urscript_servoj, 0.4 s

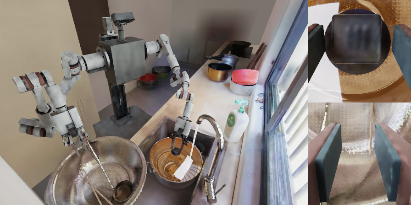R joints 155 -47 -93 -93 49 141 7, 475 -536 195, 24 1 -97, 0 -100 -1, 25. L joints -145 -107 147 -50 -45 72 23, 642 -102 -7, 11 -41 -91, -97 -26 0, 49. Camera 979 -579 713, -61 55 -56, 67 74 0
servoj([2.7118, -0.8217, -1.6262, -1.6171, 0.8508, 2.4590, 0.1257]) # right
rq_move(175) # right
servoj([-2.5254, -1.8759, 2.5588, -0.8652, -0.7922, 1.2587, 0.3931]) # left
rq_move(96) # left

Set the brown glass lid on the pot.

rq_move(174) # right
servoj([-2.5260, -1.8650, 2.5580, -0.8918, -0.7939, 1.2746, 0.3834]) # left
rq_move(0) # left
